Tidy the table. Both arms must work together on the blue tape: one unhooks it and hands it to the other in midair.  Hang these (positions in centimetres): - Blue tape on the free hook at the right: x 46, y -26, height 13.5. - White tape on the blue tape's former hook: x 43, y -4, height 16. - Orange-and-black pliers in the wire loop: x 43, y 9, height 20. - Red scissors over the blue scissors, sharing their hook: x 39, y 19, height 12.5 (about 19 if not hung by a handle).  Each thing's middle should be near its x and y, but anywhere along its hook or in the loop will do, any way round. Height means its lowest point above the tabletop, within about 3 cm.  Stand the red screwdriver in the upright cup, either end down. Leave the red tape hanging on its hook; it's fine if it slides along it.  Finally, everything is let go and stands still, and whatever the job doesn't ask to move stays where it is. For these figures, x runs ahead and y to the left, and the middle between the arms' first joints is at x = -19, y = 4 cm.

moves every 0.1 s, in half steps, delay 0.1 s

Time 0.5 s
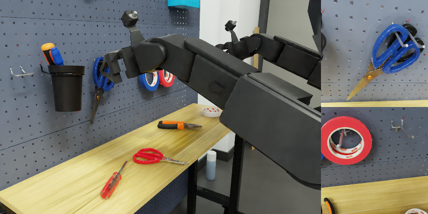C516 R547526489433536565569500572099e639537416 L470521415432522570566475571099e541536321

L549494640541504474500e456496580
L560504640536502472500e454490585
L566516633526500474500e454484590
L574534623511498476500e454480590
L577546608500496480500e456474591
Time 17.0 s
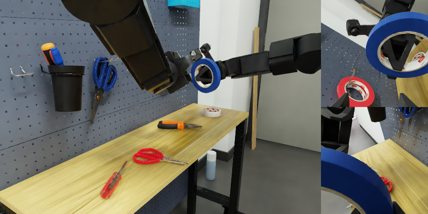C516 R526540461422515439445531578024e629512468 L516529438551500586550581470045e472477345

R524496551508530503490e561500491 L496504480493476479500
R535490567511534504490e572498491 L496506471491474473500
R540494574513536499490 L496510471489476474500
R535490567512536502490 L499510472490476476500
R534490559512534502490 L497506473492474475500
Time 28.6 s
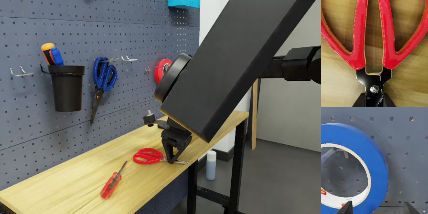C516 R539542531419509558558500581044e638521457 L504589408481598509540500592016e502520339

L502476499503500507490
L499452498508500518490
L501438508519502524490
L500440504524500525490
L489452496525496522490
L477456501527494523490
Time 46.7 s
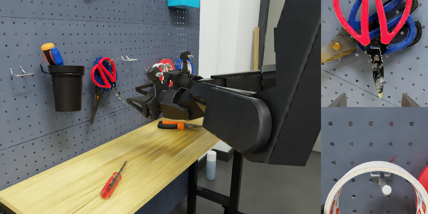C516 R495539481420484557558500581079e606532433 L475546429413497550545453576050e529534331

R503504501
R503506501
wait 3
R500502500500500500519 L501502497495508498521
R500500500500500500519 L502504495489516496521
R505500496500500500517 L500500485485526496511
R509488490 L498502479482530493500
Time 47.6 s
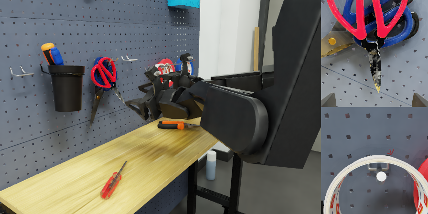C516 R495541482420486558558499581096e608533433 L476547429420504559552456573069e525532327

R528490468 L499498478484530494500
R545492448 L502496484488530492500
R538490447 L502496488491520495500
R517480449502498506500 L496494486488520498500
R506468452505498507500e515506485 L504500489484530494500
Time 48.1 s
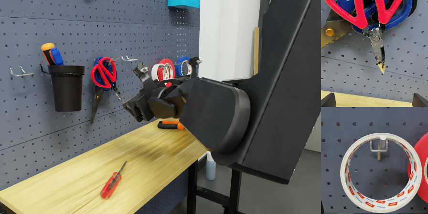C516 R504544475420488559559499580096e614535428 L477549425437519575565461565069e513525314

R499468461503498507500e508502494 L493494483482532494500
R497482473502496504500 L487490484481530497500
R501486491 L493490488482532499500
R501486493 L496494486482532499500
R500484489 L490496482480530500500
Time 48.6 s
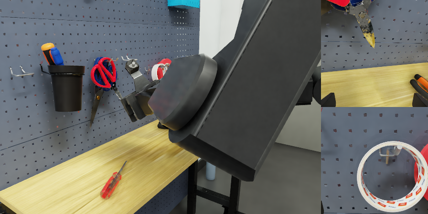C516 R503542471420486558559499581096e616535428 L479551421464536586581467548069e501515306

R501484491 L491496484480532500500
R499490492 L490496487481532502500
R500496496 L486502482479530502500
R500498496 L484508478477528503500
L482508477478526505500
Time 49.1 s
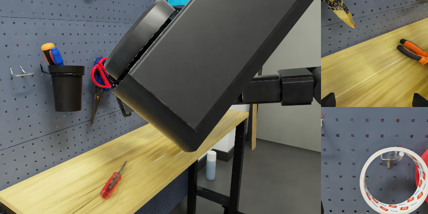C516 R503540470420485558559499581096e616535427 L481551418492552585593473525069e491503304

L483506481478528505500
Re500496511 L481506482479528507500
Re499496513 L479504481480528509500
R497496503 L480506478480528509500
R499494507 L479506481480526509500
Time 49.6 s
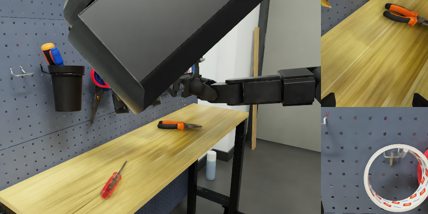C516 R504541469420486558558499581096e616535428 L483552415514566573598480499069e483495307

R499496507 L478508479479526511500
R498496505 L479506481480528513500
R498496505 L479504481482528514500
R497496503 L480504483482528514500
L484506483482528514500
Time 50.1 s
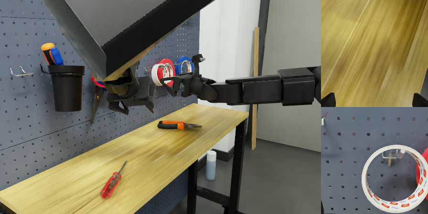C516 R504540470420485558559499581096e616535428 L483554409526580554596487473069e478488312

L486504487485528515500
L489504489485530515500
L493502494485530515500
L497502497487530514500
L496502495489532515500
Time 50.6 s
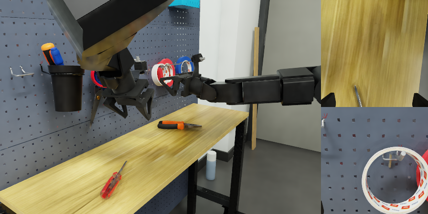C516 R503540470420485558559499581096e616535429 L481556404526590534585495448069e474483318

L495502493490530517500
L496502495490530517500
L500500496489532515500
L499500498491534515500
Re502498510 L497500497493534514500
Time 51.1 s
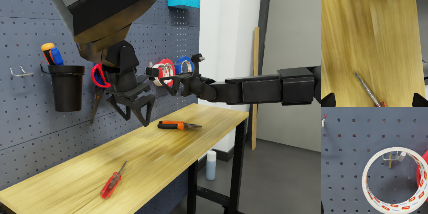C516 R503540470420485558559499581096e616535429 L481558399519597516566500425069e472480324

Re503496512 L496500495496532511500
L496502495498534510500
L496500495498536505500
L497500497499536503500e491478525
L495498498503536501500e490470526
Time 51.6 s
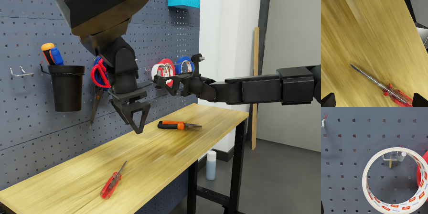C516 R503540470420485558558499581096e616535430 L479560395516598507539500408069e471477329

L492498492501540502500
L501498491499540498500
L501502491500540500500
L501502491500540500500
L500502489500540500500
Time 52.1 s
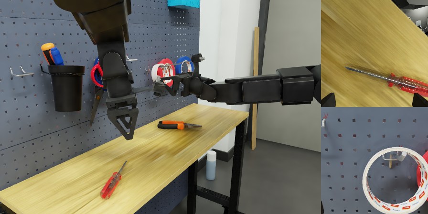C516 R503540469420485558559499581096e616535430 L477562391517599501503501400069e469470334

L497502488500540500500
L496502486500540500500
L496502485498540501500
L495502483498538501500
L494504485500538500500
